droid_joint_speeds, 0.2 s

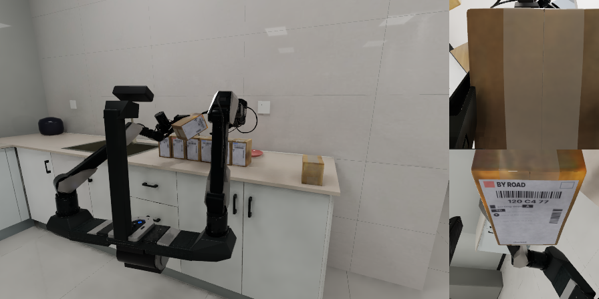R joints -4 95 -77 15 71 36, 344 -206 251, 35 92 -15, 30 -26 -92, 106. L joints -32 146 -124 -53 -67 -95, 403 -97 242, -19 -96 22, -31 27 91, 79. Camera -737 -523 371, 95 20 -22, 21 -98 0

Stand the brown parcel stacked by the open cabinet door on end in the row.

[0.00, 0.00, 0.00, 0.00, 0.00, 0.00, 0.00, 0.00, -0.02, 0.05, -0.03, 0.00, 0.00, 0.42]
